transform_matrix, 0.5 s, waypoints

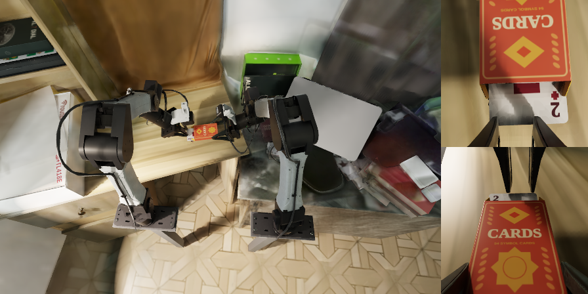R 330 21 48, -16 90 -40, 99 16 -4, 63. L 319 135 47, 9 -58 -81, -99 -15 0, 25. Camera -153 -23 848, 46 2 -89, 6 -100 1
right matrix: -0.035 0.986 -0.164 0.330 0.405 0.164 0.899 0.021 0.914 -0.035 -0.405 0.048; gripper: 0.063
left matrix: 0.119 -0.989 0.090 0.319 -0.802 -0.149 -0.578 0.135 0.585 -0.003 -0.811 0.047; gripper: 0.025

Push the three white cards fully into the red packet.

right matrix: -0.038 0.987 -0.157 0.330 0.403 0.159 0.901 0.019 0.914 -0.029 -0.404 0.047; gripper: 0.040
left matrix: 0.155 -0.986 0.057 0.318 -0.794 -0.159 -0.587 0.105 0.588 0.046 -0.807 0.044; gripper: 0.024
